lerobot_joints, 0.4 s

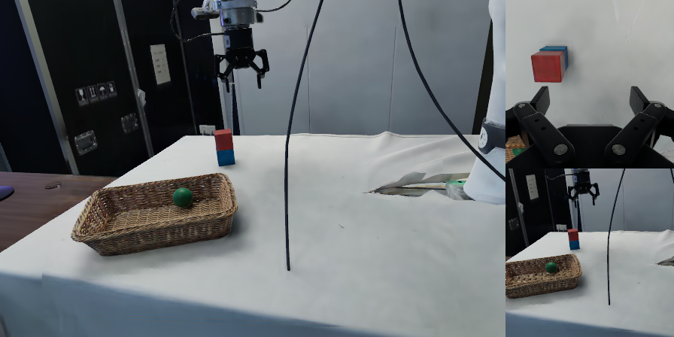R joints 3 22 -28 -106 12 125 32, 582 -237 207, 0 0 -100, -89 -46 0, 87. Camera 273 653 350, 30 -88 -38, -95 -29 -9
{"j1.pos": 3.0, "j2.pos": 21.8, "j3.pos": -27.7, "j4.pos": -106.5, "j5.pos": 12.4, "j6.pos": 124.9, "j7.pos": 31.6, "grip.pos": 99}

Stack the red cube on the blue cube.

{"j1.pos": 2.9, "j2.pos": 20.5, "j3.pos": -28.3, "j4.pos": -108.0, "j5.pos": 11.7, "j6.pos": 125.4, "j7.pos": 31.0, "grip.pos": 100}
